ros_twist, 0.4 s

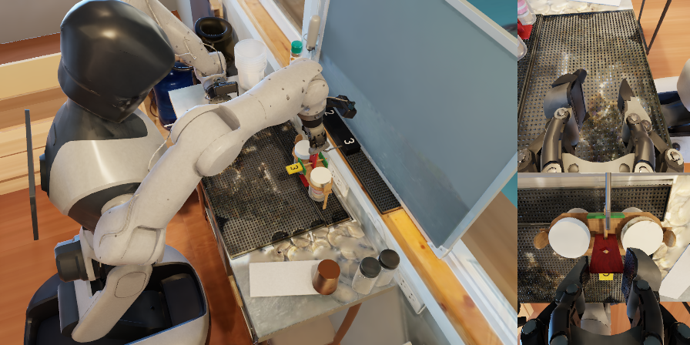R 535 -80 221, 22 0 -98, 0 -100 0, 36. L 338 133 149, -4 -93 -35, -100 5 -2, 31. Camera 106 -749 1082, 22 58 -78, 93 -36 0

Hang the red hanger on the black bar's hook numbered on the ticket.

right_twist: {linear: {x: 0.007, y: -0.003, z: 0.000}, angular: {x: 0.00, y: 0.00, z: 0.00}}
right_gripper: {position: 0.000}
left_twist: {linear: {x: 0.000, y: 0.000, z: 0.000}, angular: {x: 0.00, y: 0.00, z: 0.00}}
left_gripper: {position: 0.032}
